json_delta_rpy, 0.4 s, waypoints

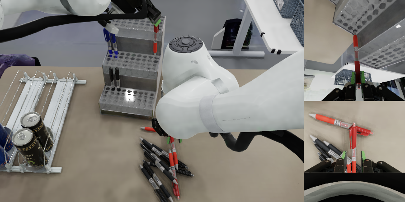R 427 -77 54, -2 -1 -100, 10 -99 1, 29. L 673 -16 295, 34 -48 -81, 81 59 -1, 11. Camera 8 5 719, 65 -2 -76, 0 -100 2

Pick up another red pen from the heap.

{"right": {"position": {"x": -1.2, "y": -0.8, "z": -3.6}, "grip": 0.32}, "left": {"position": {"x": 1.6, "y": -2.7, "z": 0.8}, "rotation": {"roll": -0.1, "pitch": -0.2, "yaw": 0.0}, "grip": 0.00}}
